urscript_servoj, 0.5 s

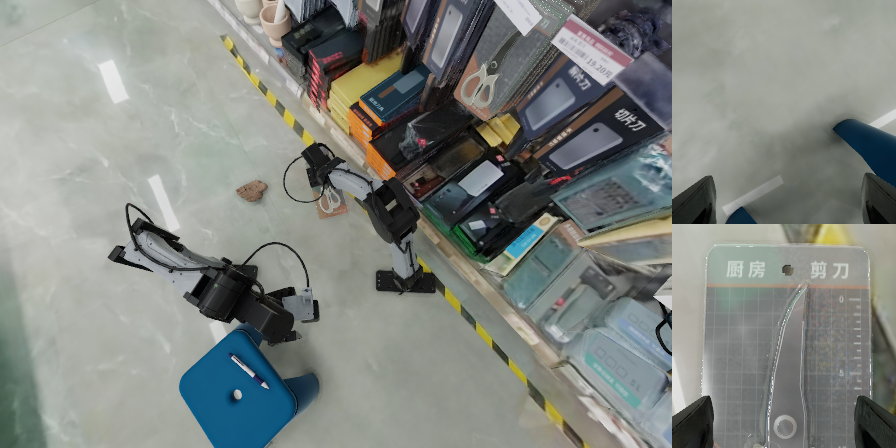R joints 43 116 82 -29 11 22, 377 -7 54, 46 16 -87, 31 -95 -1, 69. L joints -115 81 89 -71 -1 -38, -133 14 255, -18 -42 -89, -95 -17 28, 72. Camera -108 -102 957, 31 4 -95, 5 -100 -3
servoj([0.7456, 2.0184, 1.4394, -0.5142, 0.1981, 0.3867]) # right
rq_move(75) # right
servoj([-2.0000, 1.4135, 1.5612, -1.2368, -0.0139, -0.6596]) # left
rq_move(67) # left

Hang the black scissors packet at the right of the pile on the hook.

servoj([0.7504, 2.0438, 1.3663, -0.4282, 0.2267, 0.4074]) # right
rq_move(68) # right
servoj([-1.9960, 1.3959, 1.5698, -1.2326, -0.0104, -0.6570]) # left
rq_move(68) # left
